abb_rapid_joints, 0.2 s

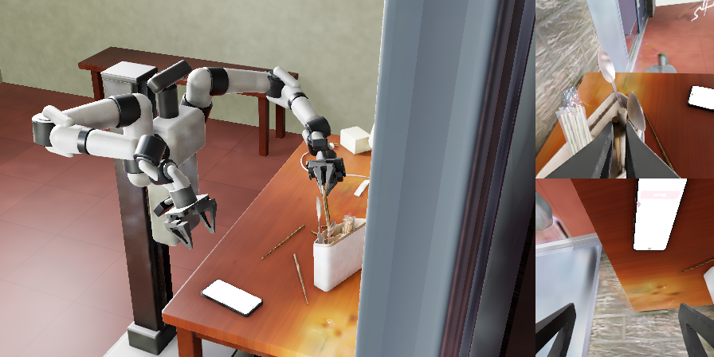R joints -104 107 -87 -124 -51 -57 -37, 319 -334 208, 42 -7 -91, 18 98 0, 80. L joints -69 49 -64 -106 59 4 -26, 538 -48 239, 30 -90 -32, -95 -25 -19, 9. Torso joints 480. Base. Camera 1044 -1508 1133, -37 79 -49, 91 42 0
T_ROB_R: MoveAbsJ [-104.1,106.5,-86.6,-124.0,-50.7,-57.2,-37.3], vmax, fine, tool0;
T_ROB_R: g_MoveTo 80.3;
T_ROB_L: MoveAbsJ [-68.7,49.1,-63.6,-106.1,59.0,4.4,-26.2], vmax, fine, tool0;
T_ROB_L: g_MoveTo 9.5;
Set_torso [480.0];
Set_base [0.0,0.0,0.0];

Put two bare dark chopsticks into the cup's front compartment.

T_ROB_R: g_MoveTo 80.5;
T_ROB_L: MoveAbsJ [-68.7,49.0,-63.6,-106.1,59.0,4.4,-26.2], vmax, fine, tool0;
T_ROB_L: g_MoveTo 22.0;
